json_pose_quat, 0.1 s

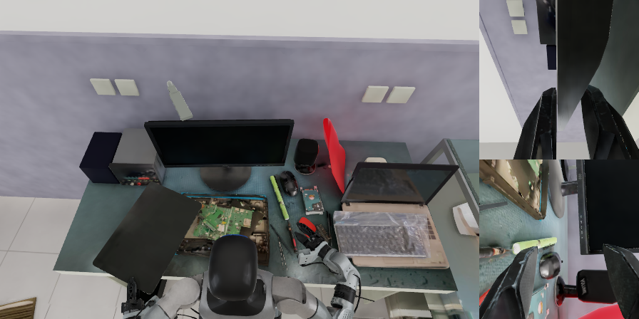R 232 -203 110, 70 68 -19, 27 0 96, 50. L 38 352 80, 97 24 -2, -1 -1 -100, 15. Camera -140 -21 1087, 56 3 -83, 5 -100 -1
{"right": {"position": [0.232, -0.203, 0.110], "rotation": [0.190, 0.367, 0.680, 0.606], "gripper": 0.050}, "left": {"position": [0.038, 0.352, 0.080], "rotation": [0.553, -0.563, 0.437, -0.432], "gripper": 0.015}}

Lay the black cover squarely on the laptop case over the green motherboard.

{"left": {"position": [0.047, 0.349, 0.088], "rotation": [0.512, -0.514, 0.486, -0.487], "gripper": 0.000}}
